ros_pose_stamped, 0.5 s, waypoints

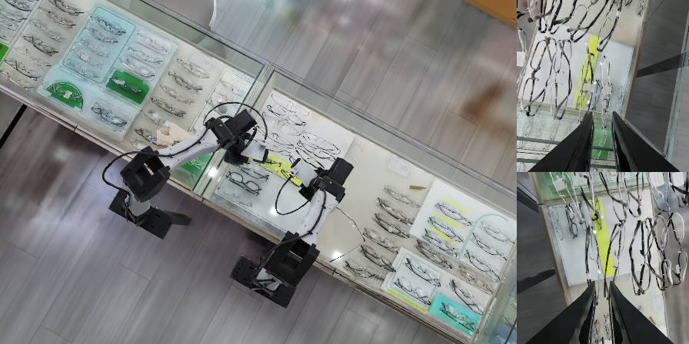R 352 -201 60, 12 32 -94, 98 -20 6, 20. L 327 5 67, -1 -44 -90, -96 -23 13, 26. Camera 133 -139 1522, 11 6 -99, 48 -88 0
right_pose: {position: {x: 0.3517, y: -0.2010, z: 0.0601}, orientation: {x: -0.759, y: -0.627, z: -0.153, w: 0.087}}
right_gripper: {position: 0.0198}
left_pose: {position: {x: 0.3268, y: 0.0053, z: 0.0666}, orientation: {x: 0.774, y: -0.592, z: 0.132, w: 0.185}}
left_gripper: {position: 0.0261}

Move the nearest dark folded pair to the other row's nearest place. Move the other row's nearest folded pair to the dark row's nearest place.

right_pose: {position: {x: 0.3468, y: -0.2012, z: 0.0350}, orientation: {x: -0.761, y: -0.626, z: -0.143, w: 0.096}}
right_gripper: {position: 0.0203}
left_pose: {position: {x: 0.3255, y: 0.0043, z: 0.0417}, orientation: {x: 0.776, y: -0.590, z: 0.122, w: 0.187}}
left_gripper: {position: 0.0257}
